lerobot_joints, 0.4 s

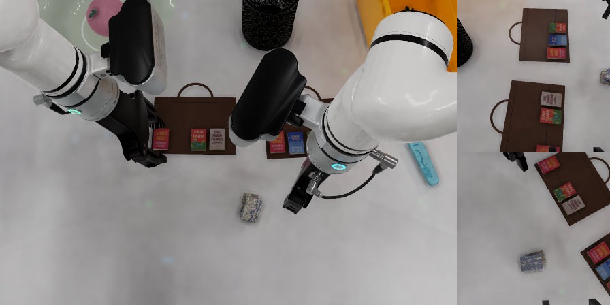R joints 67 87 -155 -80 -103 -58 187, 336 -99 82, 8 10 -99, 87 -49 2, 47. L joints -62 -98 134 38 85 61 -112, 407 85 66, 2 -35 -94, -100 -6 0, 39. Camera 99 0 785, 37 -1 -93, -3 -100 0
{"right_j1.pos": 66.7, "right_j2.pos": 87.2, "right_j3.pos": -155.4, "right_j4.pos": -80.1, "right_j5.pos": -103.0, "right_j6.pos": -57.6, "right_j7.pos": 187.3, "right_grip.pos": 76, "left_j1.pos": -62.0, "left_j2.pos": -98.3, "left_j3.pos": 134.1, "left_j4.pos": 38.0, "left_j5.pos": 85.4, "left_j6.pos": 60.5, "left_j7.pos": -111.7, "left_grip.pos": 63}

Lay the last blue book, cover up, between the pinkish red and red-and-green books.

{"right_j1.pos": 74.3, "right_j2.pos": 99.6, "right_j3.pos": -154.5, "right_j4.pos": -66.2, "right_j5.pos": -99.2, "right_j6.pos": -63.9, "right_j7.pos": 181.4, "right_grip.pos": 77, "left_j1.pos": -56.0, "left_j2.pos": -92.9, "left_j3.pos": 130.9, "left_j4.pos": 43.3, "left_j5.pos": 79.8, "left_j6.pos": 66.4, "left_j7.pos": -113.1, "left_grip.pos": 62}
